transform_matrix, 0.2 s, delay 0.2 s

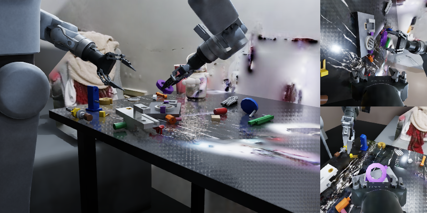R 525 -54 102, -32 69 -64, 90 44 2, 66. L 386 -16 132, 40 -78 -49, 37 -35 86, 77. Camera -278 -1018 304, 61 76 -22, 78 -62 0
right matrix: -0.292 0.900 -0.323 0.525 0.573 0.435 0.694 -0.054 0.766 0.018 -0.643 0.102; gripper: 0.066
left matrix: 0.838 0.371 0.400 0.386 0.525 -0.350 -0.776 -0.016 -0.148 0.860 -0.488 0.132; gripper: 0.077

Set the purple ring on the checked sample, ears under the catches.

right matrix: -0.505 0.805 -0.311 0.518 0.638 0.591 0.495 -0.059 0.582 0.051 -0.811 0.097; gripper: 0.026
left matrix: 0.840 0.369 0.398 0.386 0.522 -0.353 -0.776 -0.017 -0.146 0.860 -0.489 0.132; gripper: 0.078
